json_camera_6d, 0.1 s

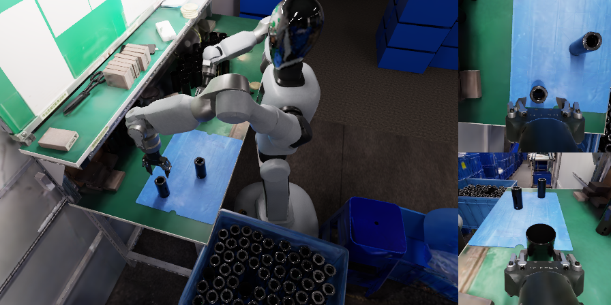R -145 -226 1491, -20 98 -6, -97 -19 15, 52. L -281 91 1156, 0 64 77, 98 17 -14, 67. Camera 1093, 0 -64 -77
{"right": {"position": [-0.145, -0.226, 1.491], "rotation": [-0.137, -0.092, -0.986, -0.971, -0.186, 0.152], "gripper": 0.052}, "left": {"position": [-0.281, 0.091, 1.156], "rotation": [0.220, -0.753, 0.620, 0.976, 0.170, -0.139], "gripper": 0.067}}

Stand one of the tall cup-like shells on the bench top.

{"right": {"position": [-0.146, -0.223, 1.496], "rotation": [-0.136, -0.091, -0.986, -0.970, -0.188, 0.152], "gripper": 0.030}, "left": {"position": [-0.283, 0.096, 1.161], "rotation": [0.220, -0.753, 0.620, 0.976, 0.170, -0.139], "gripper": 0.068}}
